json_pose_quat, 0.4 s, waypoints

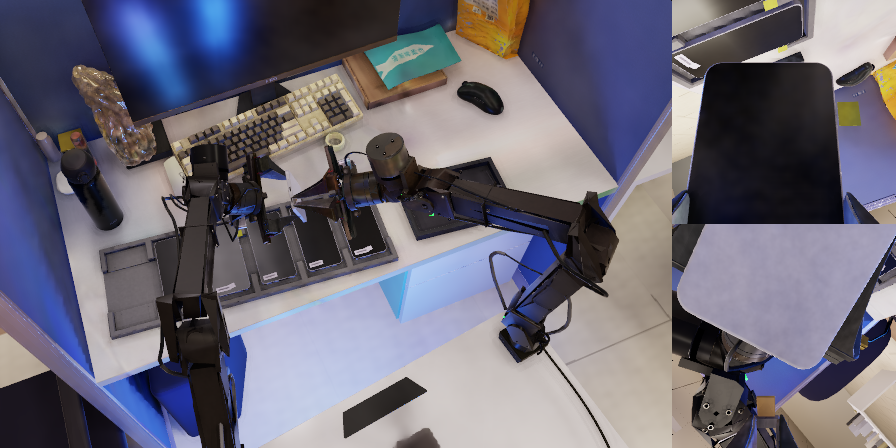R 342 -7 276, 48 82 -30, -64 9 -76, 11. L 411 -20 182, -3 -83 -55, 89 -28 37, 76. Camera -226 225 1209, 45 -24 -86, -48 -88 -1
{"right": {"position": [0.342, -0.007, 0.276], "rotation": [0.589, -0.673, 0.447, 0.036], "gripper": 0.011}, "left": {"position": [0.411, -0.020, 0.182], "rotation": [0.396, 0.758, 0.450, -0.257], "gripper": 0.076}}

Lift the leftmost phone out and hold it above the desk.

{"right": {"position": [0.345, -0.005, 0.280], "rotation": [0.598, -0.669, 0.441, 0.030], "gripper": 0.000}, "left": {"position": [0.405, -0.020, 0.182], "rotation": [0.391, 0.756, 0.451, -0.270], "gripper": 0.062}}
